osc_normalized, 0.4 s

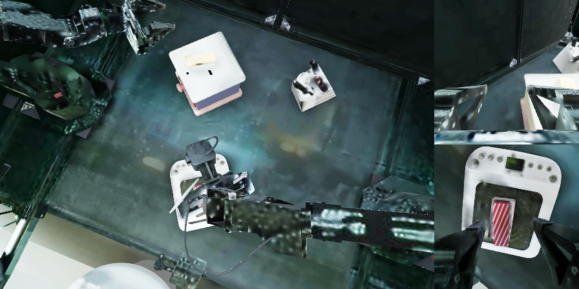R -108 11 110, 8 27 -96, 70 -70 -14, 51. L 232 246 178, 70 -66 -28, -69 -72 -1, 52. Camera -105 -7 689, 18 6 -98, 36 -93 1

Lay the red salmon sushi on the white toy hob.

[0.017, -0.079, 0.122, 0.000, 0.000, 0.000, -1.00, 0.000, 0.000, 0.000, 0.000, 0.000, 0.000, -0.99]
